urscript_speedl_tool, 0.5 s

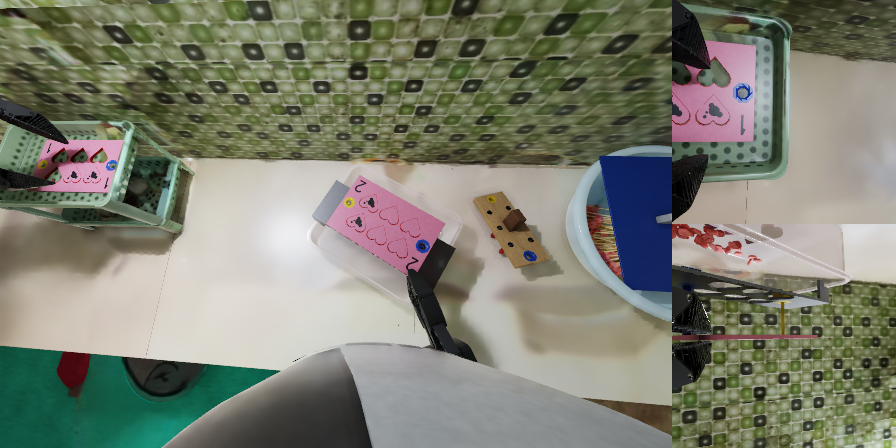R 102 447 26, -34 0 94, 0 -100 0, 5. L -517 373 222, 36 93 0, -4 2 -100, 74. Camera 607, -6 96 26, 100 6 0

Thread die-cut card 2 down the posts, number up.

speedl(in_tool([0.000, -0.013, -0.001, 0.01, 0.01, 0.00]), a=5) # right
rq_move(255) # right
speedl(in_tool([0.000, 0.000, 0.000, 0.00, 0.00, 0.00]), a=5) # left
rq_move(51) # left
